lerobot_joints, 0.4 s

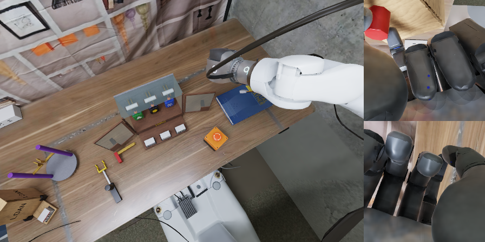R joints -6 -67 -38 -122 -55 30 61, 593 -277 305, 41 -65 -64, -84 -54 0, 0, tips -37 -156 231, -40 -161 231, -11 -127 172, 11 -127 167, 23 -134 139. L joints 64 62 -20 -75 8 -10 -29, 541 588 200, 19 -28 -94, 82 58 0, 20, tips -68 150 218, -70 181 220, -32 148 128, -13 151 125, 2 166 111. Camera 351 12 776, 29 -16 -94, -47 -88 0
{"right_j1.pos": -6.0, "right_j2.pos": -67.0, "right_j3.pos": -38.5, "right_j4.pos": -122.1, "right_j5.pos": -54.6, "right_j6.pos": 30.2, "right_j7.pos": 61.1, "right_grip.pos": 0, "right_thumb_x.pos": -37.3, "right_thumb_y.pos": -155.5, "right_thumb_z.pos": 230.7, "right_index_x.pos": -39.7, "right_index_y.pos": -161.0, "right_index_z.pos": 230.7, "right_middle_x.pos": -10.8, "right_middle_y.pos": -127.3, "right_middle_z.pos": 172.5, "right_ring_x.pos": 10.7, "right_ring_y.pos": -126.8, "right_ring_z.pos": 166.8, "right_little_x.pos": 22.9, "right_little_y.pos": -134.0, "right_little_z.pos": 139.4, "left_j1.pos": 64.0, "left_j2.pos": 62.2, "left_j3.pos": -20.0, "left_j4.pos": -74.9, "left_j5.pos": 8.3, "left_j6.pos": -10.3, "left_j7.pos": -29.1, "left_grip.pos": 21, "left_thumb_x.pos": -68.3, "left_thumb_y.pos": 149.8, "left_thumb_z.pos": 218.5, "left_index_x.pos": -69.9, "left_index_y.pos": 180.5, "left_index_z.pos": 220.2, "left_middle_x.pos": -32.2, "left_middle_y.pos": 148.3, "left_middle_z.pos": 127.6, "left_ring_x.pos": -12.9, "left_ring_y.pos": 150.6, "left_ring_z.pos": 125.2, "left_little_x.pos": 1.7, "left_little_y.pos": 166.0, "left_little_z.pos": 111.4}

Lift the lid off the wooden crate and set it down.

{"right_j1.pos": -6.0, "right_j2.pos": -67.0, "right_j3.pos": -38.5, "right_j4.pos": -122.1, "right_j5.pos": -54.6, "right_j6.pos": 30.2, "right_j7.pos": 61.1, "right_grip.pos": 0, "right_thumb_x.pos": -37.4, "right_thumb_y.pos": -155.3, "right_thumb_z.pos": 230.9, "right_index_x.pos": -39.7, "right_index_y.pos": -161.0, "right_index_z.pos": 230.7, "right_middle_x.pos": -10.8, "right_middle_y.pos": -127.3, "right_middle_z.pos": 172.5, "right_ring_x.pos": 10.7, "right_ring_y.pos": -126.8, "right_ring_z.pos": 166.8, "right_little_x.pos": 22.9, "right_little_y.pos": -134.0, "right_little_z.pos": 139.4, "left_j1.pos": 64.0, "left_j2.pos": 63.8, "left_j3.pos": -22.2, "left_j4.pos": -76.6, "left_j5.pos": 7.0, "left_j6.pos": -8.2, "left_j7.pos": -31.9, "left_grip.pos": 0, "left_thumb_x.pos": -68.4, "left_thumb_y.pos": 149.7, "left_thumb_z.pos": 218.5, "left_index_x.pos": -69.9, "left_index_y.pos": 180.5, "left_index_z.pos": 220.2, "left_middle_x.pos": -32.2, "left_middle_y.pos": 148.3, "left_middle_z.pos": 127.6, "left_ring_x.pos": -12.9, "left_ring_y.pos": 150.6, "left_ring_z.pos": 125.2, "left_little_x.pos": 1.7, "left_little_y.pos": 166.0, "left_little_z.pos": 111.4}
